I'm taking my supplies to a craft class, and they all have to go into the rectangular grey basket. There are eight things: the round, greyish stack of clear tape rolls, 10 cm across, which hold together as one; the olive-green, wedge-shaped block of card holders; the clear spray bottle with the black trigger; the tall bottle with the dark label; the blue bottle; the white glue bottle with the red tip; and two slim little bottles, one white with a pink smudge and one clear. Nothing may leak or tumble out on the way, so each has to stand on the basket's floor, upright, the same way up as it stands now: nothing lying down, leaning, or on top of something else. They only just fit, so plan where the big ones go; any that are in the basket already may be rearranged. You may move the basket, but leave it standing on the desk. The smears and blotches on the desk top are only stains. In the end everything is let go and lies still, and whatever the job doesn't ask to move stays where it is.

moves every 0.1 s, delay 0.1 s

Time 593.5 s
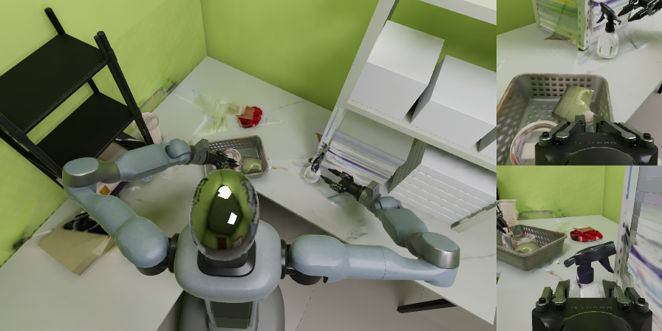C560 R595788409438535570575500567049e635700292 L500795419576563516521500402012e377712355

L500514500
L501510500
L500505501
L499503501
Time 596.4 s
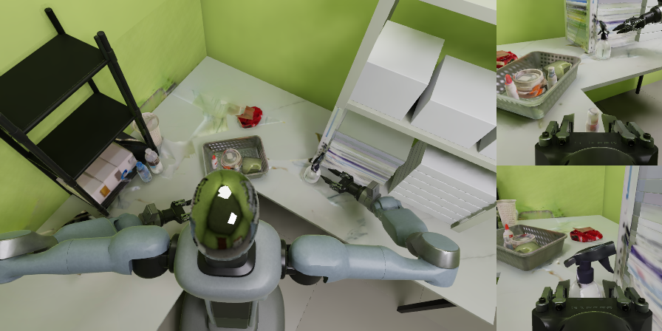C560 R595788409438535570575500567049e635700292 L462790366575547546552500415042e357691291

L501504494
L501501497
hold
hold
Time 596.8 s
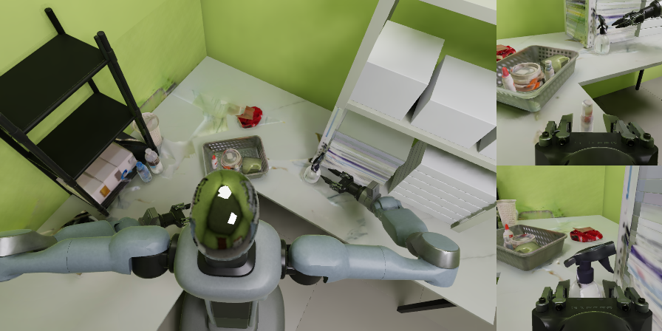C560 R595788409438535570575500567049e635700292 L462791365574548546553500415046e357691292

L506503503
L511506507
L515509509
L515511511
L516511512
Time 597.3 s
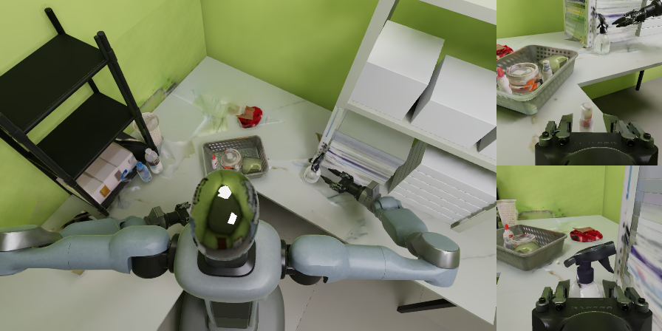C560 R595788409438535570575500567049e635700292 L468794368575548546553500415046e356696298

L515510512
L511508510
L508507508
L504504505500499500460
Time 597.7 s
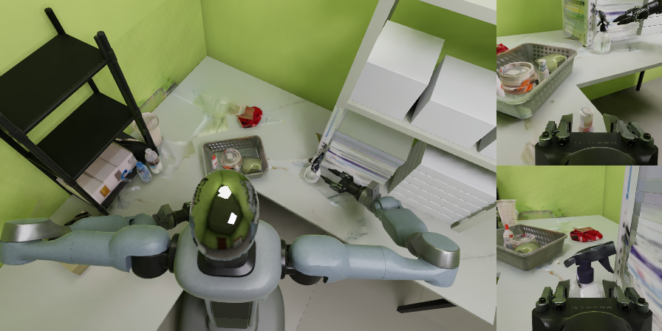C560 R595788409438535570575500567049e635700292 L473798371575548546552500415046e356702304

L501501503500500500460
L499500501500500500465
L499500502500500500481
L499500502500499500481
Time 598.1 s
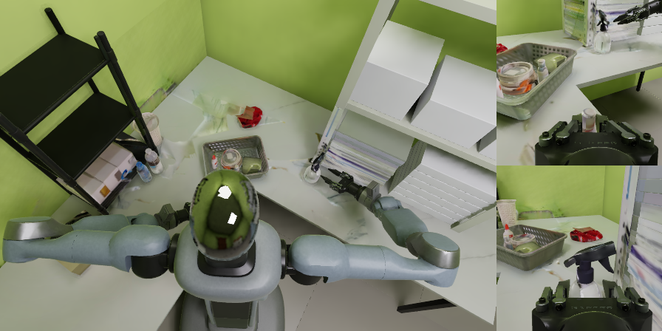C560 R595788409438535570575500567049e635700292 L474798371575548546552500415020e356703305

L498500502500499500481
L500491504
L501482505500501500490
L507470517501503500490
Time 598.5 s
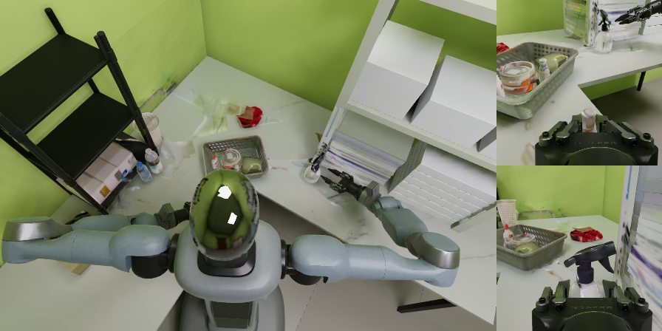C560 R595788409438535570575500567049e635700292 L474795372575548546552500415020e356703305

L510464528501504500490
L515460540502505499490
L516463545501506500490
L517468551502506500490
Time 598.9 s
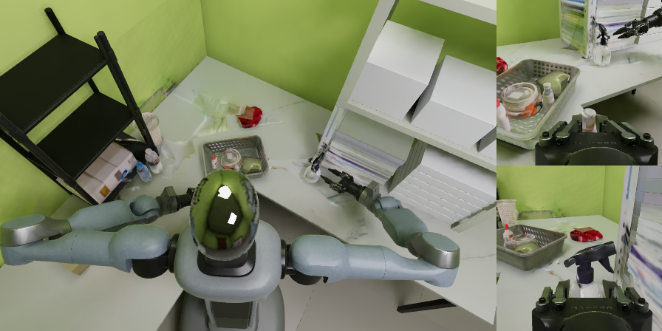C560 R595788409438535570575500567049e635700292 L480782384578549539546498411020e356704308

L516471555502506500490
L515481554501505500490
L513486556502503500490e511527539
L510496547501502500490e512527532
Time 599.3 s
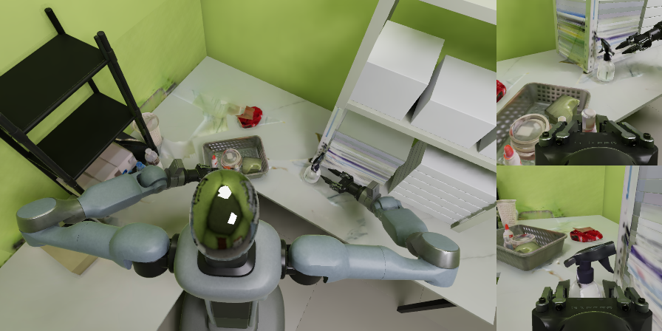C560 R595788409438535570575500567049e635700292 L488773404581548534538500408020e360711322

L508502540
L505507527
L505505518
L503502509
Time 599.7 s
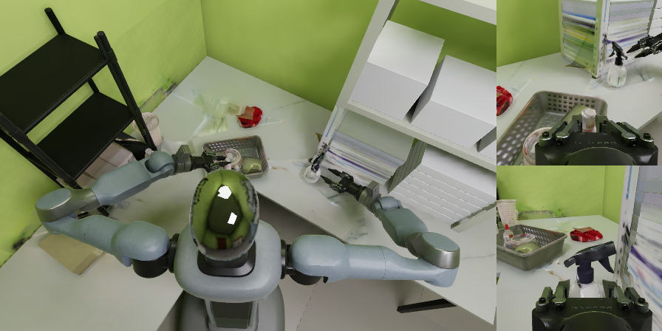C560 R595788409438535570575500567049e635700292 L492775415581548533538500407020e363718331

L501500505
L499499503
L499499502
L499498501
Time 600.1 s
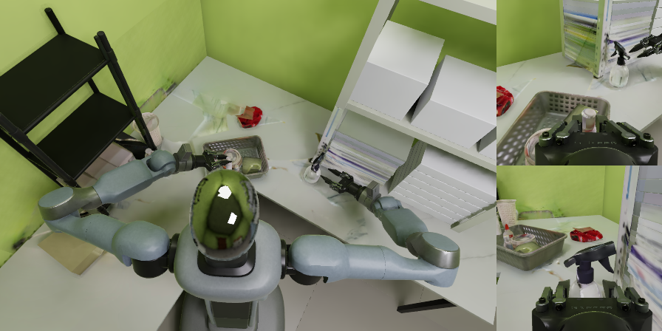C560 R595788409438535570575500567049e635700292 L492775416581548533538500407020e364719332

L500498501
L500498502
L500498502
L500498501
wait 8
L499508501500501500490
L499515501
L499527500
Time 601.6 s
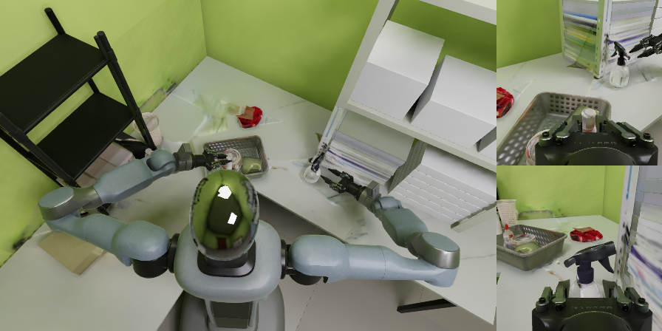C560 R595788409438535570575500567049e635700292 L492777417582547533537501407020e365720333

L500533498
L500536498
L499535499
L499528500
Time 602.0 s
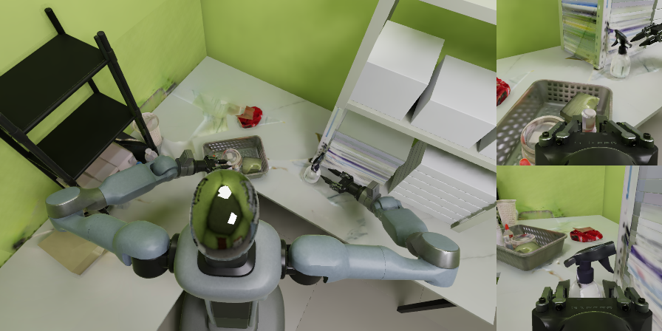C560 R595788409438535570575500567049e635700292 L492789416582547533537501407020e366724334

L498523500e504513500
L499516500e503512499
L500513499
L501506500
